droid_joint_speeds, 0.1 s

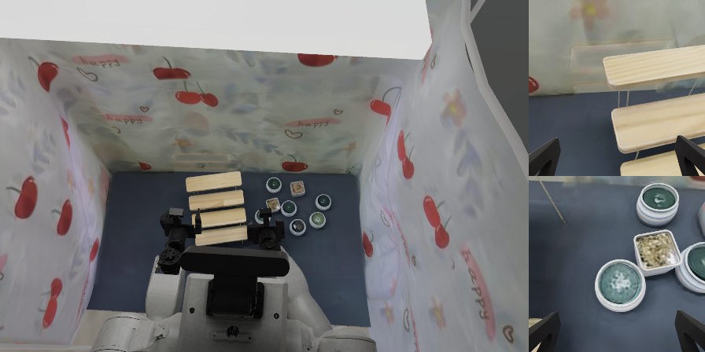R joints 13 -14 30 108 -26 -38 -30, 455 -35 90, 72 14 -68, 16 -99 -3, 89. L joints -31 5 2 -125 4 26 0, 443 239 214, 92 -2 -38, -2 -100 0, 89. Camera 15 -48 1486, 41 1 -91, 6 -100 1

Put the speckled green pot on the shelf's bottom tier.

[-0.02, -0.02, 0.02, -0.02, 0.01, 0.01, -0.01, 0.01, 0.00, 0.00, 0.00, 0.00, 0.00, 0.00, 0.00, 0.01]
